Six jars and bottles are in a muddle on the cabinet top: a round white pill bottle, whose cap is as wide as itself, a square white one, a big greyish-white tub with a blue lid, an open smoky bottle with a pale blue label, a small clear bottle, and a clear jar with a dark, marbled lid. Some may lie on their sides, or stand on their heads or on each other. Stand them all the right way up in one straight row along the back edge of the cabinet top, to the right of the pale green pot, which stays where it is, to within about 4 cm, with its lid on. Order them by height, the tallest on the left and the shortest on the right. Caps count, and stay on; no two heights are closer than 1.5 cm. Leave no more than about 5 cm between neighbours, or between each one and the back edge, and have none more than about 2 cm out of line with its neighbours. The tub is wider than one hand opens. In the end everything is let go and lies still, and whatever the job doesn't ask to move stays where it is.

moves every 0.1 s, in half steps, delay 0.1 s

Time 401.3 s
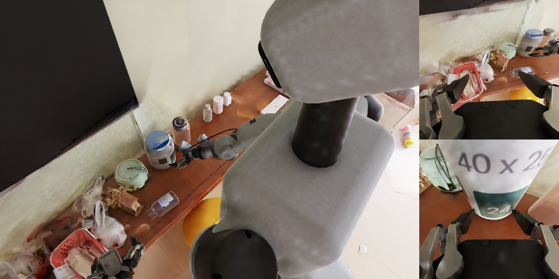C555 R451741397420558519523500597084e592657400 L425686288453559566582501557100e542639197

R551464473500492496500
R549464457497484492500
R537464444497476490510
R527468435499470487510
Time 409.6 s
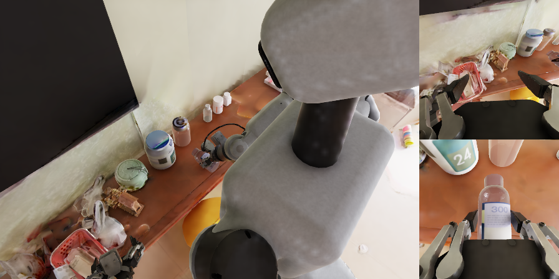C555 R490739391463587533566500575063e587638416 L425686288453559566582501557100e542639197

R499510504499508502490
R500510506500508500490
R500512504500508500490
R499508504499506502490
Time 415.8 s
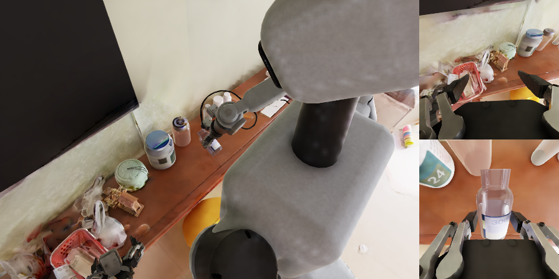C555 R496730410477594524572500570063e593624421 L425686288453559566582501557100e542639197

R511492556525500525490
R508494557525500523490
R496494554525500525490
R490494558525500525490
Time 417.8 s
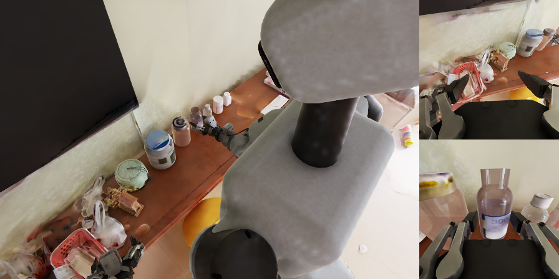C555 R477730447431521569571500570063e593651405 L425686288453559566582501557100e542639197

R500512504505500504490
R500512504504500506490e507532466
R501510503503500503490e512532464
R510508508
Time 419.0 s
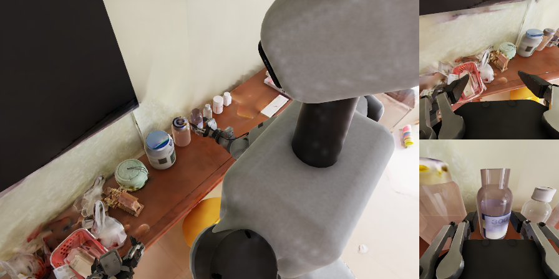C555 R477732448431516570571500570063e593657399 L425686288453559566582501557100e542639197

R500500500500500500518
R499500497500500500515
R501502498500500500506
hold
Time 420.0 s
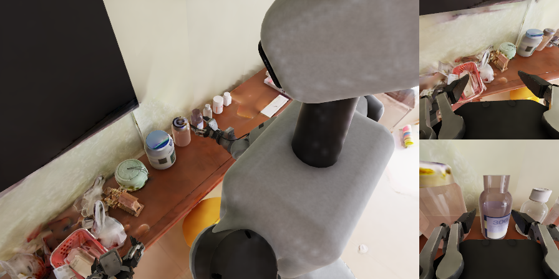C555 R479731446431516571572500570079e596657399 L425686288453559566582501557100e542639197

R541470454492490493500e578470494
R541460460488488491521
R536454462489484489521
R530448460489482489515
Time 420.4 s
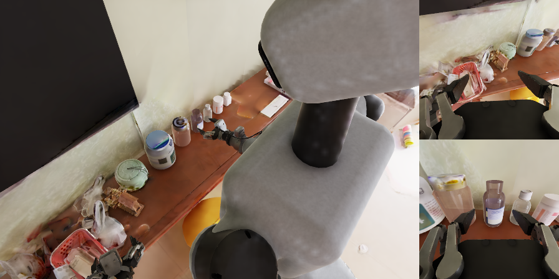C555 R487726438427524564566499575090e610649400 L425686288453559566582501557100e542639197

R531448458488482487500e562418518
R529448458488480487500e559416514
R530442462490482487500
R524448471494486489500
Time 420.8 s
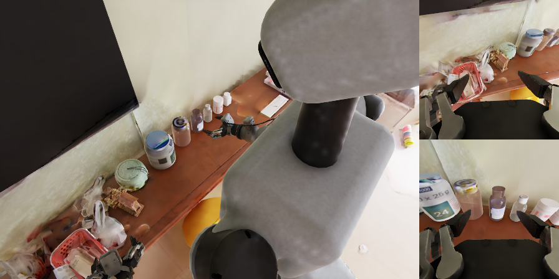C555 R494717430423536552556500583099e621632404 L425686288453559566582501557100e542639197

R517454472493486491500
R508474484496492494500
R501486498
R496496499
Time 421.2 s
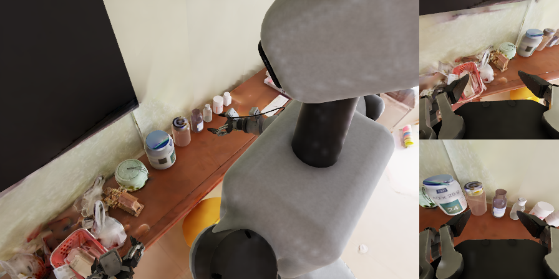C555 R498710426422543545550500587099e625620406 L425686288453559566582501557100e542639197

hold
hold
hold
hold
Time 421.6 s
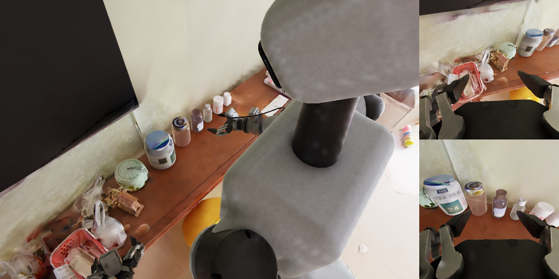C555 R498710426422543545550500587099e625620406 L425686288453559566582501557100e542639197

hold
hold
hold
hold
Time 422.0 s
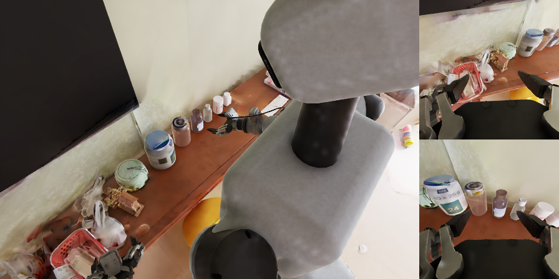C555 R498710426422543545550500587099e625620406 L425686288453559566582501557100e542639197

hold
hold
hold
hold
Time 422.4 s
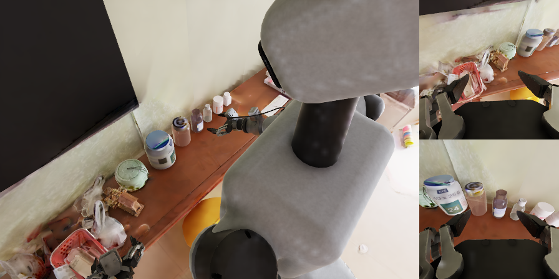C555 R498710426422543545550500587099e625620406 L425686288453559566582501557100e542639197

done
